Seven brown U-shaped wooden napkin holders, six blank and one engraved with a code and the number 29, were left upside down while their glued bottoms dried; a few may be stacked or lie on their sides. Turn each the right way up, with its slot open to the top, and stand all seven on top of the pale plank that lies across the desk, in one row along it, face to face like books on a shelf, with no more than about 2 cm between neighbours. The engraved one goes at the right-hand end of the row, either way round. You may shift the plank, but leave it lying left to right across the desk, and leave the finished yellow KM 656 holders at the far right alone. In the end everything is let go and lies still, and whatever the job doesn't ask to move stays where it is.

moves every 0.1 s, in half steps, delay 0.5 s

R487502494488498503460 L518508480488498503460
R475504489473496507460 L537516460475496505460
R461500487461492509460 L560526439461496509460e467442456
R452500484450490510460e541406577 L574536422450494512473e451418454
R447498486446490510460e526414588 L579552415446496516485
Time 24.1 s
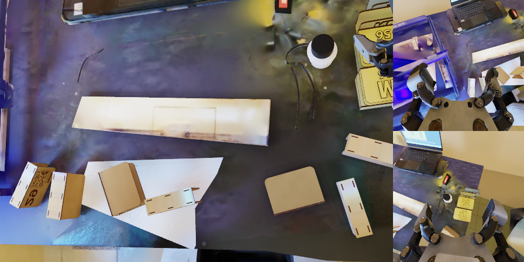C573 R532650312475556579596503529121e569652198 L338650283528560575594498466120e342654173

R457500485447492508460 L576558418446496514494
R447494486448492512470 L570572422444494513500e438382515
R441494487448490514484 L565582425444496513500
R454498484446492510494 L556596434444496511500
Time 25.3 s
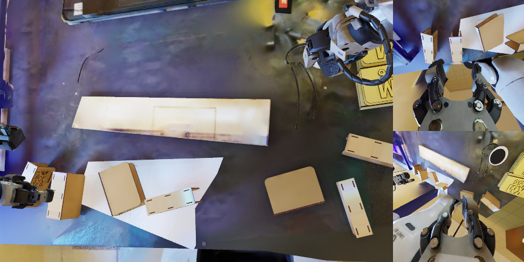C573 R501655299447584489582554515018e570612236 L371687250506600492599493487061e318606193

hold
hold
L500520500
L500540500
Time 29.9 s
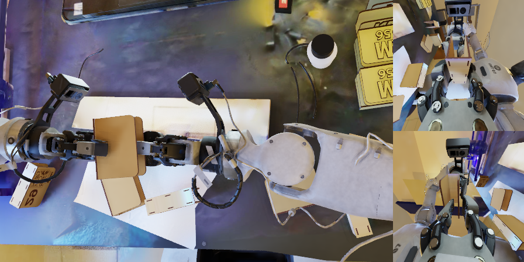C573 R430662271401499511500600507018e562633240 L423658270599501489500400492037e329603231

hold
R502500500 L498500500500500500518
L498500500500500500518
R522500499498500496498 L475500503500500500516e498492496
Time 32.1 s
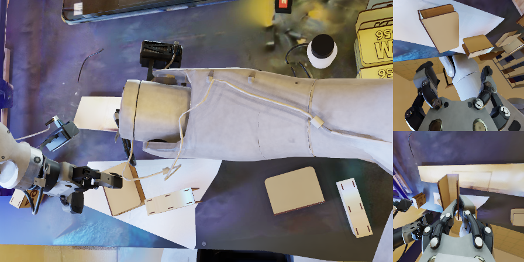C573 R435686287473595515595529489003e528606264 L404692250540587471589471535102e331586230

R509506505 L504506500e515494510
R505500505 L504500502e511490505
L500498504
L502498502
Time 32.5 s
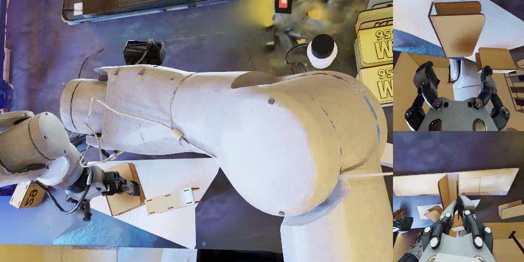C573 R434694291501599516599501487003e499590264 L405703246515590460593500537102e345587247

hold
hold
hold
hold
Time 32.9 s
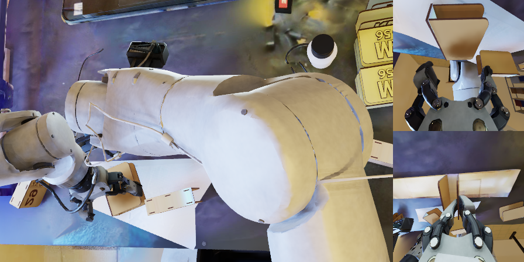C573 R435696291502598517599500486003e496589263 L405705246515590459593501537102e347588249

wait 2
R494512501 L500520500
R488526503 L498538502
R492528499 L496548500
R498522498e473490491 L496550500
R500514500e473482487 L496540498e526514519
R505506505 L498530498e524504517
R504502502500500500514 L494516499502500502471
R500500500500500500511 L496506500500498500471
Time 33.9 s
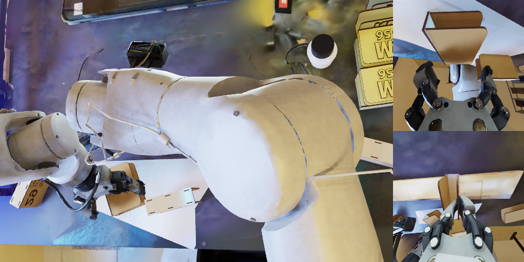C573 R434699292502598518599500486003e494590263 L405709246515590460593500536102e349590251

R500500500500500500508 L496502498498500500482
L496502498500500500492
L496502500500500500492
L496502498500500500492
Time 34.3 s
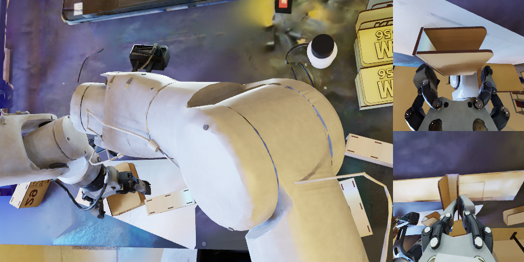C573 R434701292502599517599500486004e491589262 L405716246515590460593500536097e353593254

R500480500 L499476506500500496490
R500462500 L501450512503500490490
R496430500498492514500e530438485 L511416544512504469490
R497410496497486526500e558422483 L520394567516506452490
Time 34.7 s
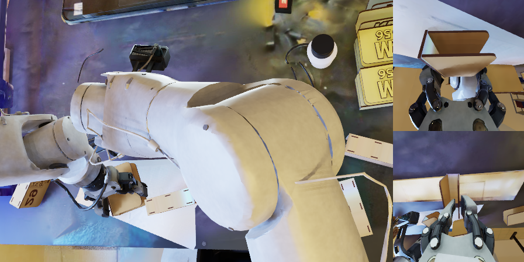C573 R434701291502599517599500486012e491589261 L405716246516590460593500536082e352593254

R504394498500482534507 L529388582519506446490
R501392490497478542507 L536390583519506446490
R502392484497478546505 L549392580521506446490
R502392482497478546500 L555394579521506446490
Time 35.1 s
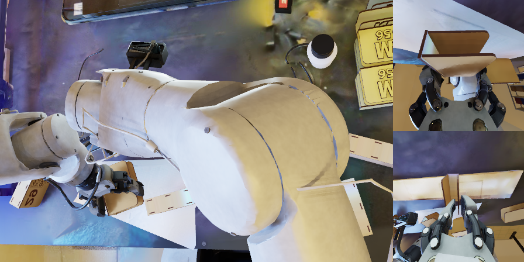C573 R433696291500599516599502487012e493585261 L406709248522589461593493535082e349590250

R504402480495480542500e613498479 L557402559516506452490
R502410486497482538500e601514484 L557410543515504456490
R499434488496486530500 L544432517512504465490
R499456490498490520500 L530452504507502477490
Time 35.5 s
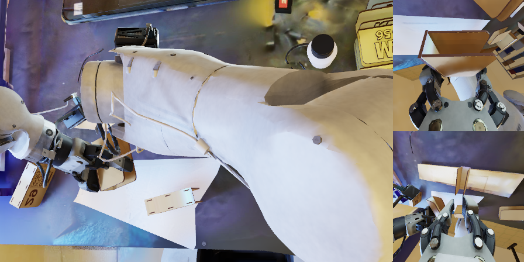C573 R433676290471595512596529502018e511573257 L413687262554578468584453527082e339584240

R501478494499496508500 L514476498503502488490
R500492498 L506490499
R498498496 L502498498
R498498496
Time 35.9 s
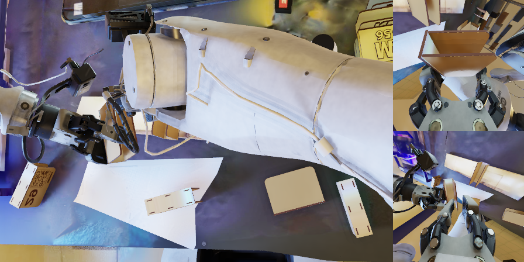C573 R433656287444583504582555514019e532571253 L424667272576559474564425517082e336585237

R498498496
hold
hold
hold
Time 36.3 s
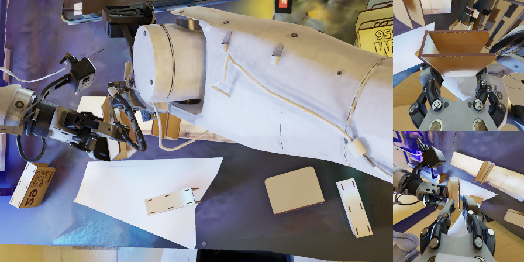C573 R433652286439580502579559516019e536571252 L427663273580554475558420515082e335586236

hold
R490518499
R480536496
R477542493
R479536493
R484524496
R490516497e497516512
R494508501500500502481e501514506
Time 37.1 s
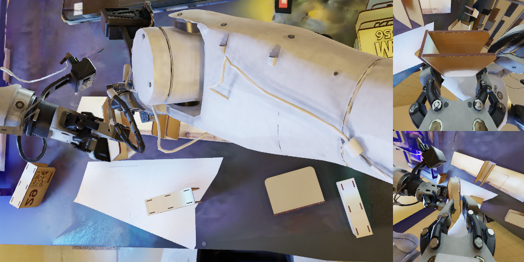C573 R432654286439579502579560516019e535572252 L427662272580554474558420515082e335586236

R498504502500500502481
R500502504500500500491
R498498504
R498498504
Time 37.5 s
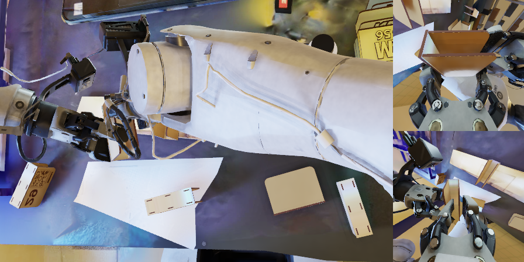C573 R428660284440580502579559516019e532575255 L427662272580554474558420514082e335586236

hold
L500500500500500500530
L500500500500500500530
L500500500498500500521
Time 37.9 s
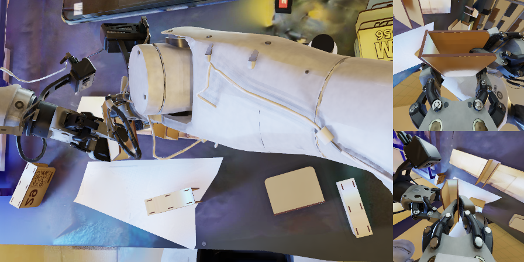C573 R428661284439580501579560516003e532576256 L427662273581553474558420515082e335586236

L500500500498500500505
hold
hold
hold
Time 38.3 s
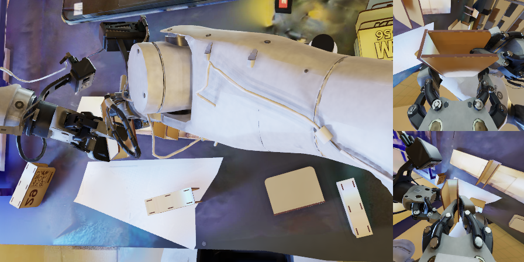C573 R428661285439579501578560516003e531576256 L427662273581554475558420514098e335586236

R513508495 L481486508
R523516493 L460474511
R547518492501506490497 L460484497517518510500
R565514492502512482497 L469502476532536522500
R573512499503512476497 L499516458536546522460
R576516505501514474497e524492485 L518530448534548522460
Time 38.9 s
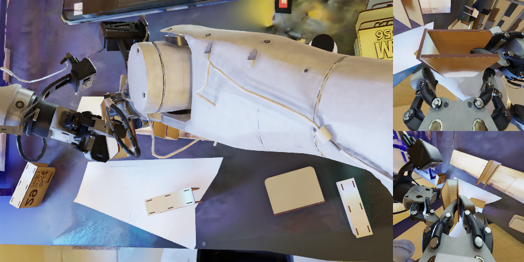C573 R428661285439579501578560516003e532576256 L427662272580553474558420515111e335586236

R569526514501514474497e515500494 L529538443533548524460
R558532519503514474497 L530540447533548524478
R547548526501514472497 L530542447533548524490
R532556532501514474497 L530544449533548524500
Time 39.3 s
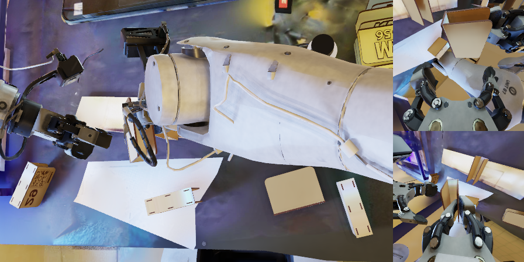C573 R438664283447584505584552513003e536574254 L420661270570565469566426493105e335582234

R516538520502508484497 L520522466519530512500
R506516503 L508504485504510502500
hold
hold
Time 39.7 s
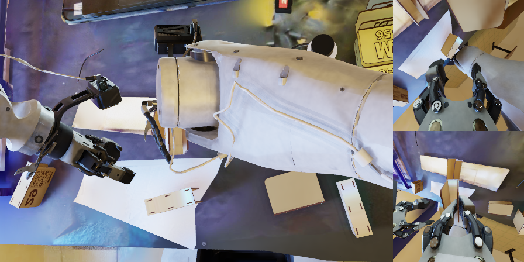C573 R451670286465593511594534504003e537573252 L425670260545584469569445452059e342576239

hold
hold
hold
hold
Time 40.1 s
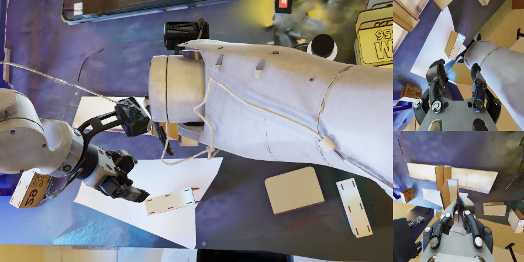C573 R454676290475596513597526500003e531574255 L428674254533590472563457435058e349572243

hold
R500510504499504494497 L492502483507510505500
R497520508499506490497 L484506466515520512500
R494532513502508484498 L491518443524534517500
R494540517501512478498e419500517 L498530431530542522500
R488542515501512476498e402498512 L522544450529546524500
R490542519503512472498 L542556483531548524500
R482542512502508482498 L542560501524538519500
R473542505501502492498 L533556510516528514500
